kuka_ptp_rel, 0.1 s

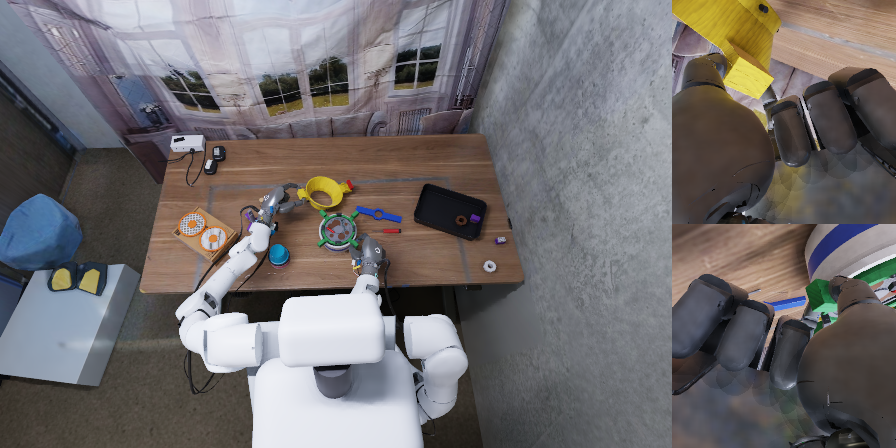R joints -85 -8 -31 -129 -58 -51 -7, 424 -90 90, 44 38 -82, -67 74 -1, 13, tips -45 -155 228, -45 -176 229, -17 -148 130, 6 -146 128, 25 -145 122. L joints 36 41 48 -79 -2 -8 19, 636 105 108, 28 -71 -64, 93 36 0, 38, tips -81 142 219, -82 191 220, -37 148 124, -17 150 123, 3 155 118. Camera -130 -5 1335, 46 -2 -89, -5 -100 -1

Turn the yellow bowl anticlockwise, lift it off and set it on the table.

R: GRIP(0.0)
L: PTP_REL {A1 -0.03, A2 -0.25, A3 0.13, A4 1.10, A5 0.14, A6 -0.93, A7 0.13}
L: GRIP(29.5)
